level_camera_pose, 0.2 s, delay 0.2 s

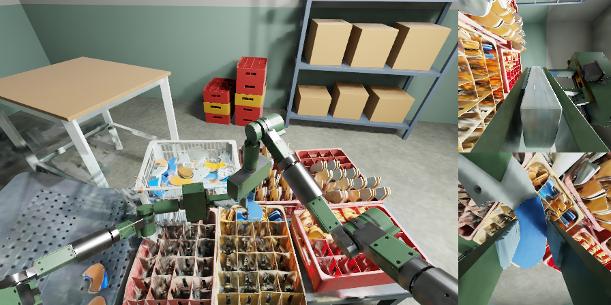R 60 593 487, 0 100 3, 70 -2 71, 34. L -10 610 510, 98 2 18, 3 -100 -1, 12. Base. Camera 908, 0 62 79, 100 1 0
R515648372500600503570498571034 L498652377598502518503400499012 B500500500

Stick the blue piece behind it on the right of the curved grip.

R515650372501600503571498570018 L498652377598501518501400500000
